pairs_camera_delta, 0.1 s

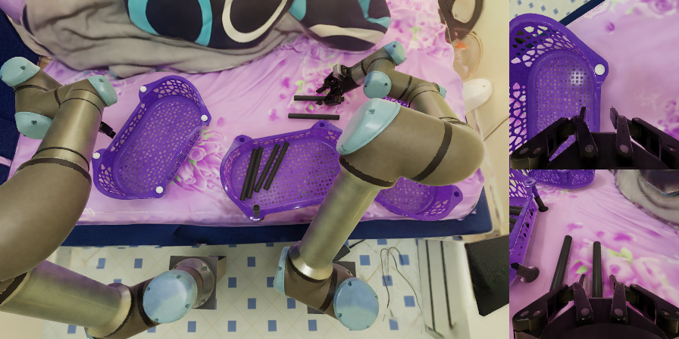R 266 -297 1021, -56 20 80, 3 -96 26, 50. L -528 -135 888, 12 32 94, -88 -40 25, 50. Camera 933, -1 -26 -96

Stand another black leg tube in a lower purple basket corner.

R: position x=-2 y=+2 z=+4 grip=-40 | L: position x=+0 y=+0 z=+0 grip=-1
